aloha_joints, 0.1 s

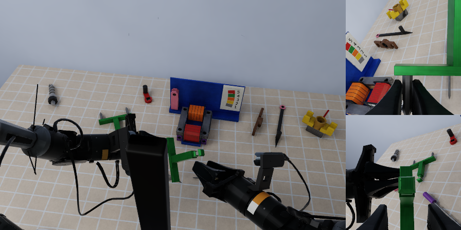R joints 57 66 -8 13 -42 30, 188 -62 194, 64 74 -21, 52 -62 -58, 36. L joints -20 88 -25 55 -50 2, 262 43 158, 44 -84 -32, -84 -26 -47, 8. Camera -191 -49 766, 67 10 -74, 15 -99 0
[-0.347, 1.533, -0.435, 0.956, -0.878, 0.036, 0.08, 0.997, 1.147, -0.135, 0.235, -0.739, 0.521, 0.36]

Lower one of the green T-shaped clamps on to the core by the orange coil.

[-0.347, 1.532, -0.436, 0.951, -0.885, 0.037, 0.00, 0.997, 1.147, -0.135, 0.235, -0.739, 0.521, 0.36]
